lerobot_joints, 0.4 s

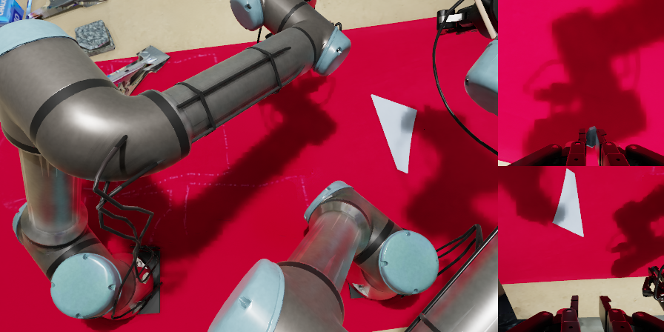R joints 44 -126 111 -95 -71 -42, 373 -374 410, 46 -1 -89, 0 100 -1, 26. L joints 39 -61 80 -110 -90 -69, 530 -141 137, 0 0 -100, -30 95 0, 14. Camera -14 -5 945, 30 -1 -95, -7 -100 -1
{"right_j1.pos": 44.2, "right_j2.pos": -126.2, "right_j3.pos": 111.1, "right_j4.pos": -95.4, "right_j5.pos": -71.1, "right_j6.pos": -42.2, "right_grip.pos": 30, "left_j1.pos": 39.0, "left_j2.pos": -60.6, "left_j3.pos": 80.1, "left_j4.pos": -110.0, "left_j5.pos": -90.1, "left_j6.pos": -68.7, "left_grip.pos": 16}

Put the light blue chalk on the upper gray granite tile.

{"right_j1.pos": 44.2, "right_j2.pos": -126.2, "right_j3.pos": 111.1, "right_j4.pos": -95.4, "right_j5.pos": -71.1, "right_j6.pos": -42.2, "right_grip.pos": 30, "left_j1.pos": 55.4, "left_j2.pos": -57.7, "left_j3.pos": 80.2, "left_j4.pos": -112.5, "left_j5.pos": -90.1, "left_j6.pos": -69.7, "left_grip.pos": 0}
